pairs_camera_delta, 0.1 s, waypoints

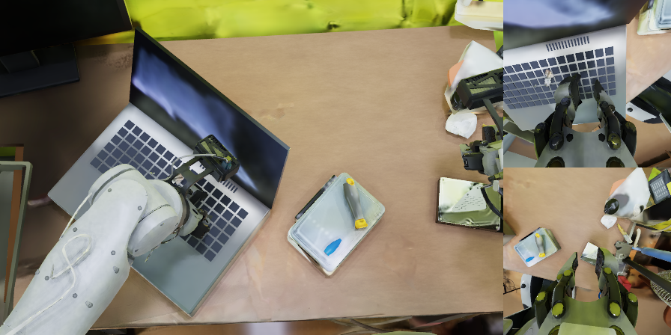R 339 -31 949, -16 -17 97, 95 -29 10, 33. L -86 74 1030, 26 8 96, 68 69 -24, 21. Camera 1085, 0 -33 -94

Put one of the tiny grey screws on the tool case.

R: position x=+0 y=+0 z=+0 rotation rx=-0.5 ry=+0.5 rz=+0.4 grip=+1 | L: position x=-39 y=-36 z=+12 rotation rx=+0.0 ry=+0.6 rz=+1.9 grip=-1
